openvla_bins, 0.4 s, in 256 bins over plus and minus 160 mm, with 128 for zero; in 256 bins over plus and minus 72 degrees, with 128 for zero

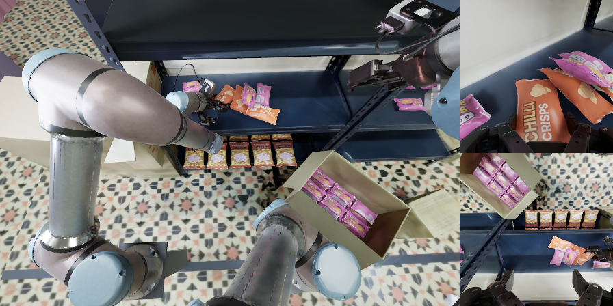R 308 -149 431, -2 -4 100, -100 2 -2, 87. L -40 -249 925, 48 -25 84, 74 63 -24, 77. Camera 747, 1 -43 -90

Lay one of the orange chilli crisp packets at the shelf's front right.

128 128 128 128 128 128 255 114 128 105 128 129 133 108
